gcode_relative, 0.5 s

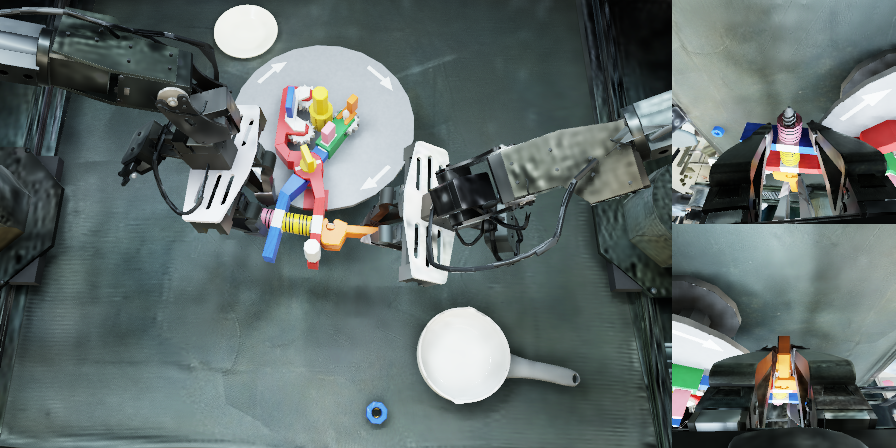R -50 -56 125, 3 50 -87, -100 7 0, 10. L -32 68 130, -21 -22 -95, 97 -17 -17, 32. Camera -263 -23 776, 33 1 -95, 2 -100 0

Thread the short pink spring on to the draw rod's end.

T1 G91 G1 X0.0 Y0.0 Z0.0 A0.0 B0.0 C0.0 S0.0
T2 G91 G1 X-3.0 Y13.1 Z34.4 A-1.0 B-0.2 C-1.7 S32.7
